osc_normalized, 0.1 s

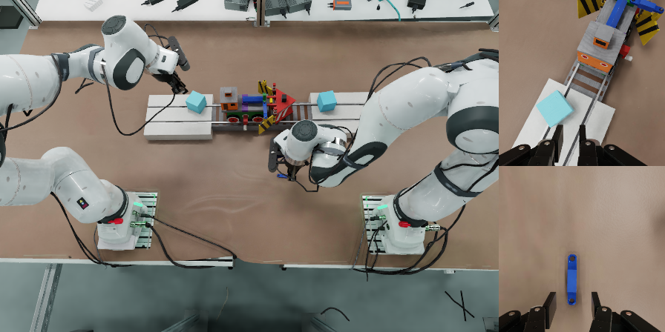R 153 -123 62, 1 0 -100, 100 -9 1, 43. L 397 280 265, 14 -28 -95, -90 -43 0, 21. Camera -248 14 1157, 36 2 -93, 1 -100 -2

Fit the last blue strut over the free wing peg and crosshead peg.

[-0.002, 0.000, -0.011, 0.000, 0.000, 0.000, 0.02, 0.000, 0.000, 0.000, 0.000, 0.000, 0.000, 0.53]
